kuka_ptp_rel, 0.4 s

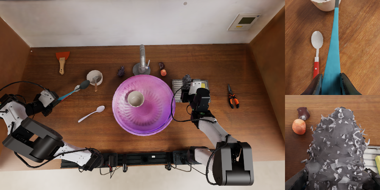R joints -1 76 26 19 -3 -2, 368 -252 121, 85 3 -53, 3 -100 0, 58. L joints 52 107 83 -64 45 109, 307 456 142, 55 -43 -71, -76 -62 -22, 20. Camera 28 25 915, 36 -2 -93, -3 -100 1

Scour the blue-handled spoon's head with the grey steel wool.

R: PTP_REL {A1 2.39, A2 8.89, A3 -0.39, A4 9.28, A5 6.06, A6 4.51}
R: GRIP(47.4)
L: PTP_REL {A1 1.68, A2 2.51, A3 -5.76, A4 5.43, A5 -2.70, A6 -2.15}
L: GRIP(7.2)
